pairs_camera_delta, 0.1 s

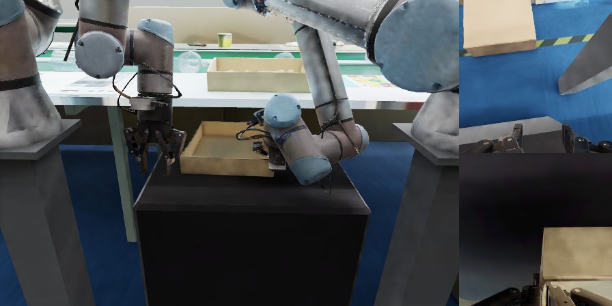R 134 10 981, 7 32 94, -99 -5 9, 6. L -170 39 751, -4 98 18, -99 -7 15, 50. Camera 217, 1 -91 -41

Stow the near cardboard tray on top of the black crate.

R: position x=+0 y=-1 z=+5 rotation rx=+0.1 ry=+0.1 rz=+0.0 grip=-5 | L: position x=+0 y=+0 z=+0 grip=+1
